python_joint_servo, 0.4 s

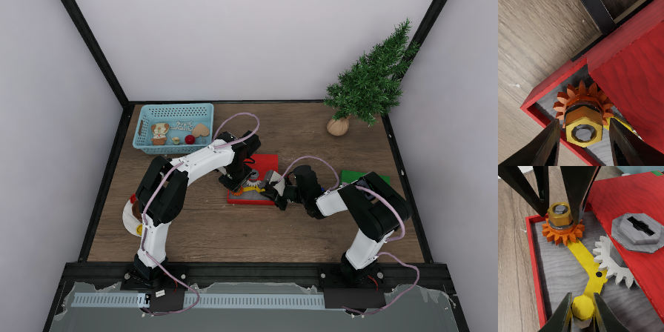R joints 29 99 27 37 -34 -21, 278 -41 49, 32 82 -47, 93 -37 0, 15. L joints -41 117 91 -63 1 -90, 292 54 61, 0 0 -100, 76 -65 0, 35. Camera -168 -8 952, 52 2 -85, 0 -100 -2
right.servo_j([0.511, 1.722, 0.477, 0.652, -0.592, -0.371])
right.gripper.move(0.015)
left.servo_j([-0.708, 2.048, 1.591, -1.104, 0.016, -1.566])
left.gripper.move(0.035)

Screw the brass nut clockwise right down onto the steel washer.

right.servo_j([0.503, 1.718, 0.490, 0.616, -0.592, -0.377])
right.gripper.move(0.011)
left.servo_j([-0.709, 2.038, 1.574, -1.097, 0.015, -1.560])
